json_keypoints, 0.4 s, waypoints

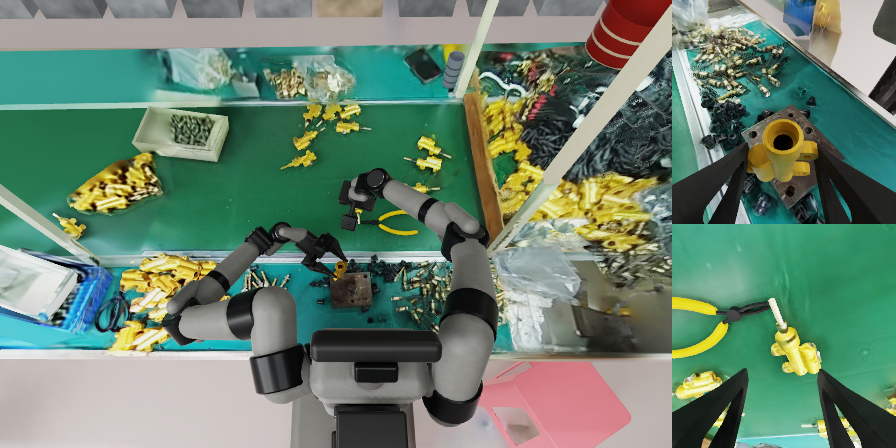R 540 -3 84, 24 -8 -97, 28 96 -1, 57. L 314 57 111, -46 -76 -45, -86 52 -1, 54. Camera -114 44 1196, 46 2 -89, 2 -100 -1
{"right": {"points": [511.0, 6.9, 200.0, 529.3, -39.7, 84.2, 551.1, 34.7, 83.7]}, "left": {"points": [369.2, 148.4, 165.6, 282.7, 75.8, 110.8, 345.8, 37.6, 111.5]}}

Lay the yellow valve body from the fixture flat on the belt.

{"right": {"points": [529.3, -7.7, 207.8, 524.1, -51.9, 89.8, 567.8, 12.6, 89.4]}, "left": {"points": [395.5, 164.0, 188.2, 330.4, 94.0, 113.7, 357.2, 74.6, 116.0]}}
